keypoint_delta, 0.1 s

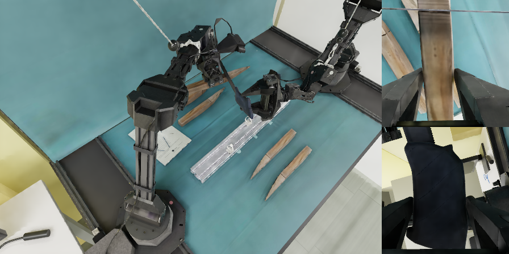R 171 610 512, -99 2 -15, 6 96 -27, 47. L 68 634 625, 17 98 4, 32 -2 -95, 27. Camera 792, 0 83 56, 100 0 0

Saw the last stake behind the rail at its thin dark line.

R485508523500547505495462530 L499501499494500527511499476
